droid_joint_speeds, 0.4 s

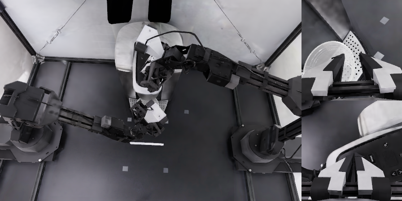R joints -18 2 -8 -2 53 2, 157 16 329, 22 64 -74, 95 -32 0, 0. L joints -4 23 15 75 48 -92, 116 -31 101, 69 -44 -57, -67 -67 -30, 25. Camera -209 -9 878, 44 0 -90, 4 -100 2

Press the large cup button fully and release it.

[0.00, 0.00, 0.00, 0.00, 0.01, 0.01, 1.00, 0.00, 0.00, 0.00, 0.00, 0.00, 0.00, 0.58]
